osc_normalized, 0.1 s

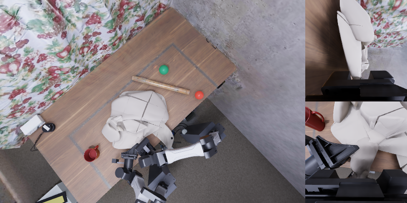R 223 169 83, 38 22 -90, 4 -97 -22, 41. L 317 178 85, 66 -73 -19, 14 -13 98, 14. Camera 312 47 1230, 13 -12 -98, -69 -73 0

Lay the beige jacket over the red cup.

[0.000, 0.000, 0.000, 0.000, 0.000, 0.000, 1.00, -0.005, -0.005, 0.013, -0.011, -0.009, -0.028, 1.00]
